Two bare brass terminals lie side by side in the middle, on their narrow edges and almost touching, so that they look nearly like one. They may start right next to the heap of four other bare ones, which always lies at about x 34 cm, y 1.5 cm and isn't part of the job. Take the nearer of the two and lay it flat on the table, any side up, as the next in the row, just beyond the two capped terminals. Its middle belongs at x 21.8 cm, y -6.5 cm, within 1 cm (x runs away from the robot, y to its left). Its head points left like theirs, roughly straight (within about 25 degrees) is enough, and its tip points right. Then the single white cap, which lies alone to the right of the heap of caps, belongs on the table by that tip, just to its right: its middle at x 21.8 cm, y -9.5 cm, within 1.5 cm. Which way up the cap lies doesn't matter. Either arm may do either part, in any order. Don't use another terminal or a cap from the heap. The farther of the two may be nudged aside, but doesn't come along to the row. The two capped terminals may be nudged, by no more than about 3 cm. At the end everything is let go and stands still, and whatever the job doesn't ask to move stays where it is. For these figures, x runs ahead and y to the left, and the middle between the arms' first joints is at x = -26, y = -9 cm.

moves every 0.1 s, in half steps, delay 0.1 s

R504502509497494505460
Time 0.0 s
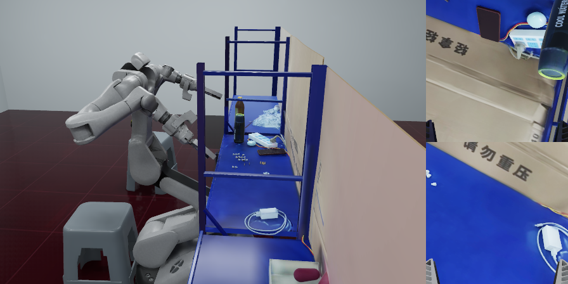C520 R500654624574566492521465409119e382616584 L514623777592538490497531595119e380642796

R511504519496488509460
R525508539494482513460
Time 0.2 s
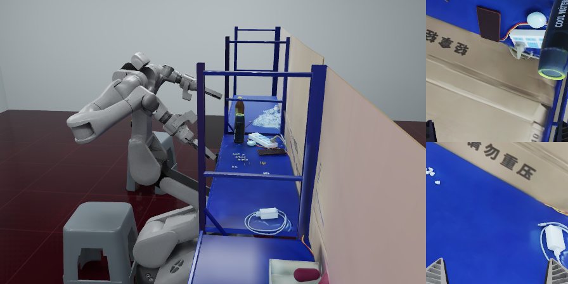C520 R500654625573568493524465410088e384614582 L514623777592538490497531595119e380642796

R535512560492480516460e608406462
R550518583489476517460e646398472
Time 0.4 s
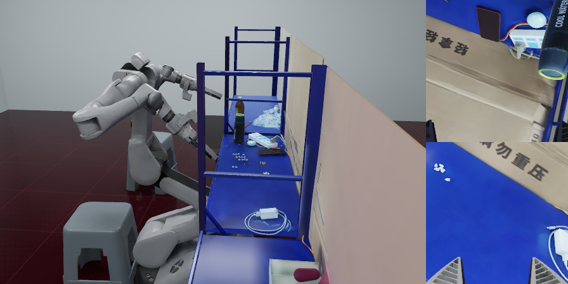C520 R503655629570571496531465412055e393608579 L514623777592538490497531595119e380642796

R549532600497466514471
R541508561495480506487
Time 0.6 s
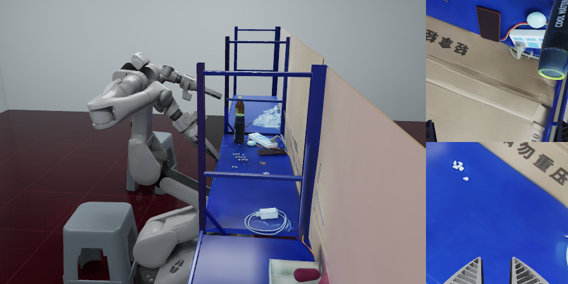C520 R506662642562578504546468417019e406601576 L514623777592538490497531595119e380642796

R539474517488498501495e608508493
R556476544491486504500e657504498
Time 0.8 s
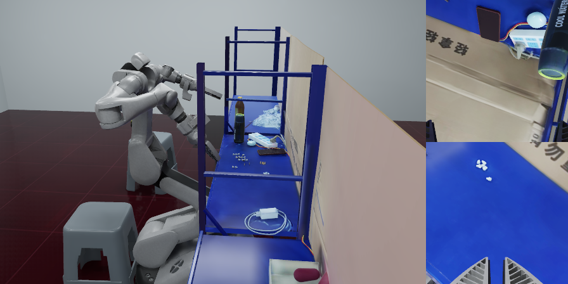C520 R507664643561579506548469418013e410601576 L514623777592538490497531595119e380642796

R556472544489486504500e651468497
R555464543489486504500e640438496
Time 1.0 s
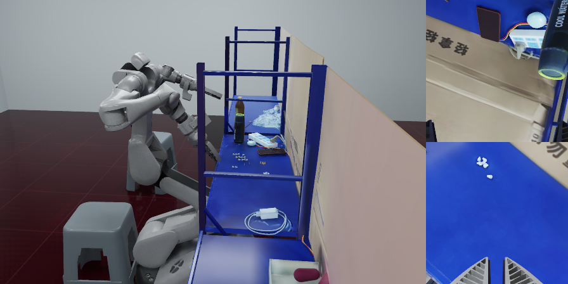C520 R508665644560580505548469418013e414603576 L514623777592538490497531595119e380642796

R548458542486490502500e625412495
R566464578479478510500e699346518
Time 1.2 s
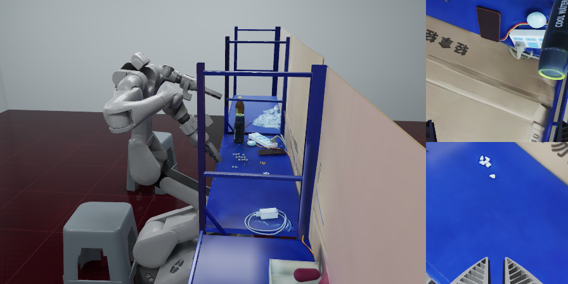C520 R509667645559581506550470419013e419604576 L514623777592538490497531595119e380642796

R584474613478468518500e754322550
R601484644471456526500e797300589
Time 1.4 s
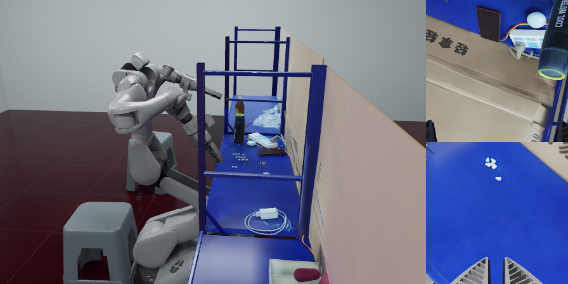C520 R511668649557582509552472419013e425605576 L514623777592538490497531595119e380642796

R612498661461442534500e826280630
R619514664448430537500e838264674
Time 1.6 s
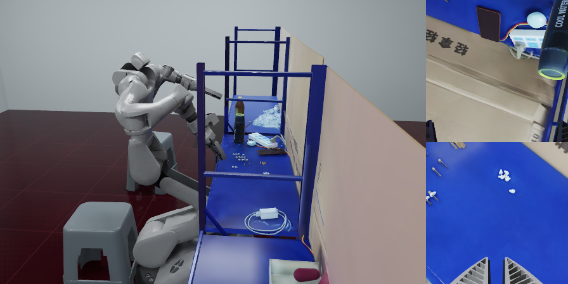C520 R516667662552583518557482420013e438607580 L514623777592538490497531595119e380642796

R622532654436422540500e827264714
R632546626426420537500e800280751
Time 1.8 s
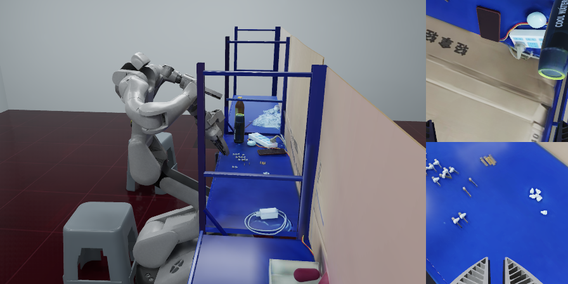C520 R519669679541587528569491428013e455603587 L514623777592538490497531595119e380642796

R635554587422424531500e746316769
R631554560428432524500e680352772
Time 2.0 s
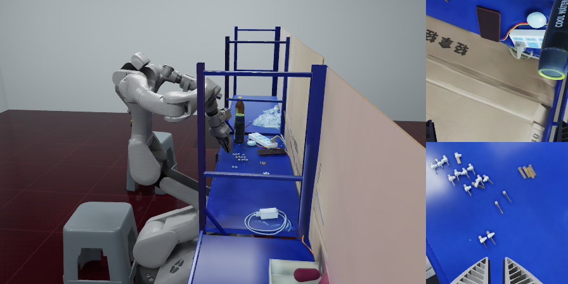C520 R525673689531591527580490441013e469596597 L514623777592538490497531595119e380642796

R603548544441444524500e614386742
R577550543454452526500e571410721
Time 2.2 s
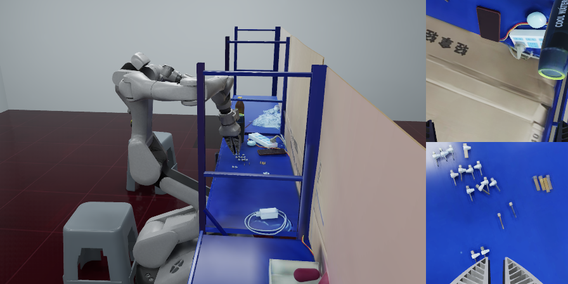C520 R533678695522596518589488456013e482587613 L514623777592538490497531595119e380642796

R562546533463458526500e544430694
R554540531470460525500e527454674
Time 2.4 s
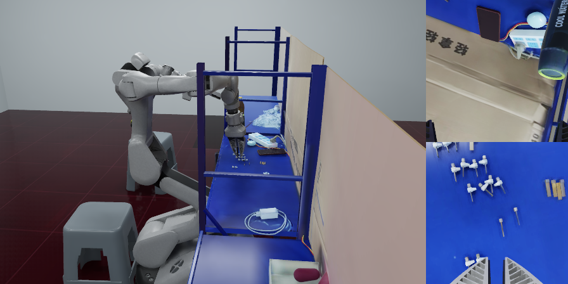C520 R536683698514598512594491466013e487582625 L514623777592538490497531595119e380642796

R541524520474462521500e513470640
R528514512480466517500e504488609
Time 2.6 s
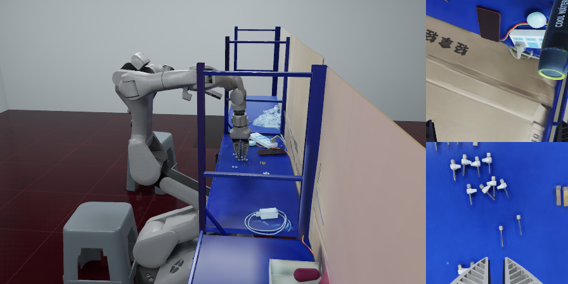C520 R539687700505600506597496475013e489579637 L514623777592538490497531595119e380642796

R515500510489480508500e500494563
R507494512497492501500
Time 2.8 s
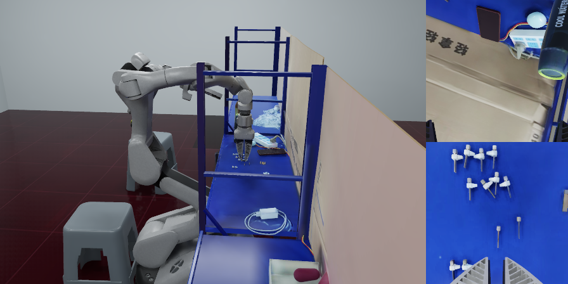C520 R541688700500600500599500485013e489578646 L514623777592538490497531595119e380642796

R503496504
hold
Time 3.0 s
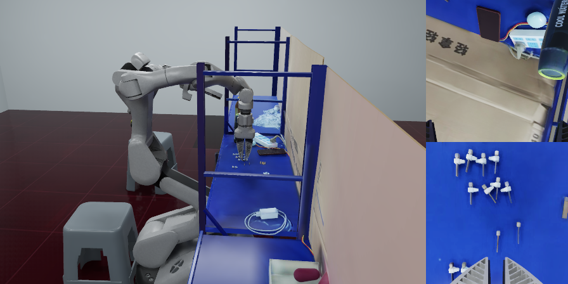C520 R542688701499600500599501487013e489578648 L514623777592538490497531595119e380642796

R505498498
R505498498
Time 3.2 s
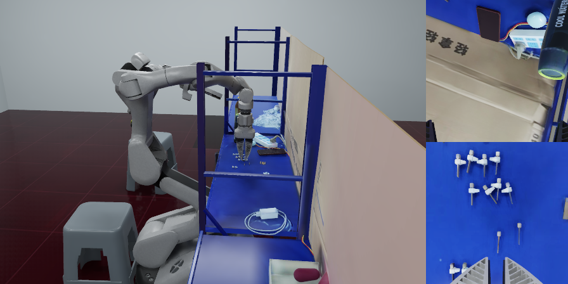C520 R542688701499600500599501487013e489578648 L514623777592538490497531595119e380642796

hold
hold
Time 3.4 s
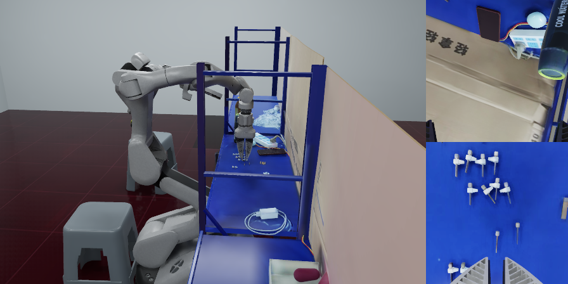C520 R542688701499600500599501487013e489578648 L514623777592538490497531595119e380642796

hold
R501504507500502500500
R502506514
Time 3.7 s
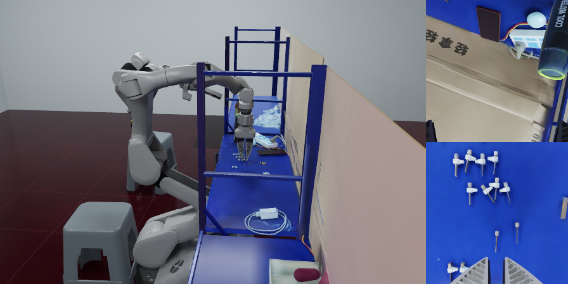C520 R542688701500600500599500487013e489578648 L514623777592538490497531595119e380642796

R499516524500504500500
R498524530500506500500
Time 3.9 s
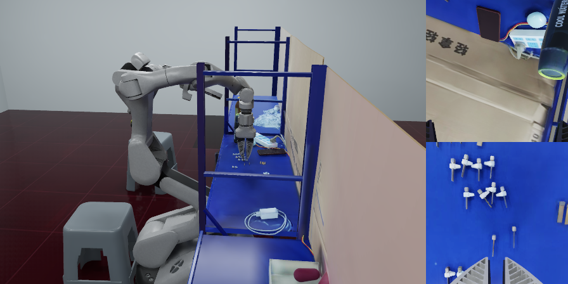C520 R543688703500600500599500487013e489579650 L514623777592538490497531595119e380642796

R497530528501506503500
R495532520501506503500
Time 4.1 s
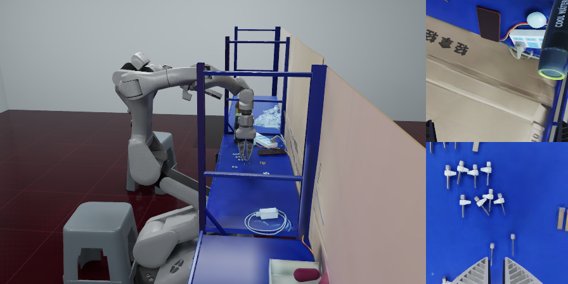C520 R544691706500600500599500484013e489582654 L514623777592538490497531595119e380642796

R495530511
R494528504500504500500
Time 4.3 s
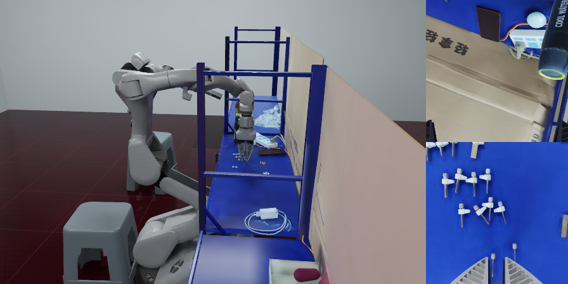C520 R544693707500600500599500483013e489585655 L514623777592538490497531595119e380642796

R496524500
R492520503
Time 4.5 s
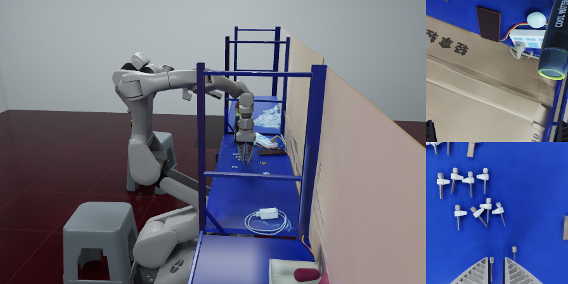C520 R544696707501600500598499482013e488586656 L514623777592538490497531595119e380642796

R494514504
R494510504
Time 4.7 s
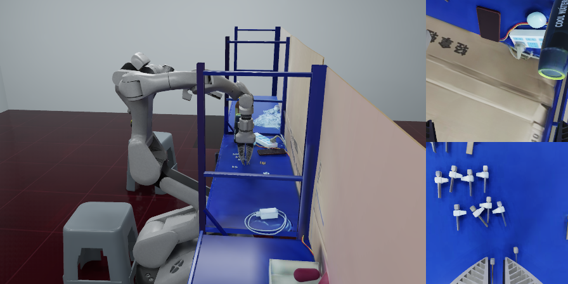C520 R544696707500600500598499482013e488587656 L514623777592538490497531595119e380642796

R496506504
R496504503
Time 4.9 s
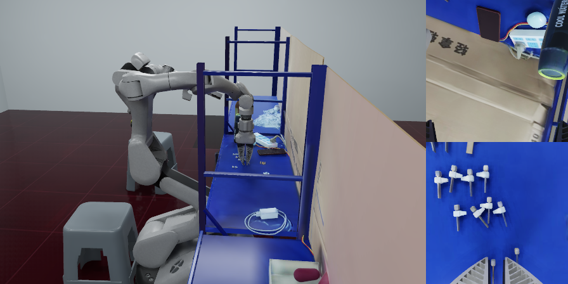C520 R544697707500600500598500482013e488587656 L514623777592538490497531595119e380642796

R495504502
R495504502
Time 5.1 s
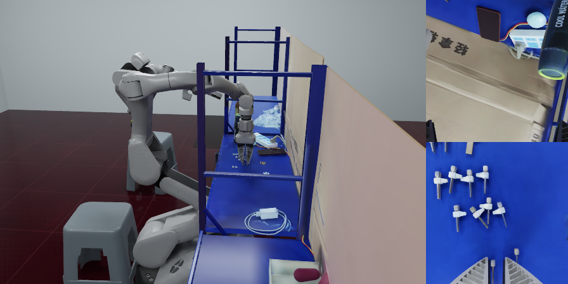C520 R544697707500600500598500482013e488587656 L514623777592538490497531595119e380642796

R495504502
R496502503
hold
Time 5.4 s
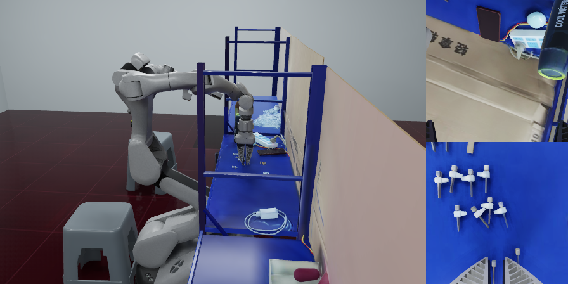C520 R543698707500600500598500482013e488588656 L514623777592538490497531595119e380642796

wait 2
R498500504
R497498505
R497498505500500500492
